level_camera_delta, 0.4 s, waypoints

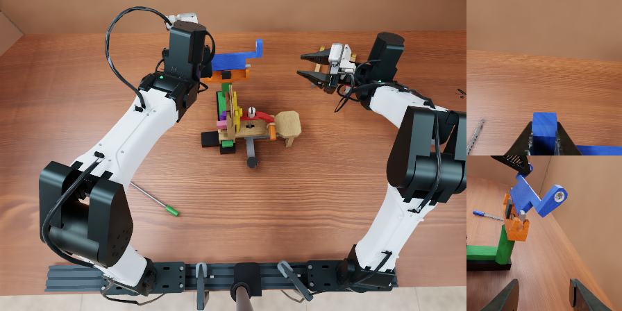R 176 616 441, -96 8 28, 24 -31 92, 38. L -104 579 452, -7 57 82, 100 0 8, 14. Camera 787, 0 95 31, 100 0 0

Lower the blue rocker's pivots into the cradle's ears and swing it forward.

R499501500500499500501 L498501502498499500486
